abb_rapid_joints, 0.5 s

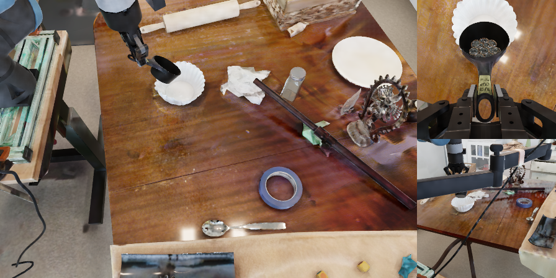R joints -210 -96 116 -111 -88 -60, 445 -92 219, 4 3 -100, 50 -86 0, 20. Camera 581 -595 738, 3 46 -89, 100 -6 0
MoveAbsJ [-210.2,-95.8,116.0,-111.5,-87.6,-60.5], vmax, fine, tool0;
g_MoveTo 19.6;

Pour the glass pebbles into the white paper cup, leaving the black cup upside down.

MoveAbsJ [-197.0,-80.5,101.5,-97.4,-104.8,-45.2], vmax, fine, tool0;
g_MoveTo 0.0;
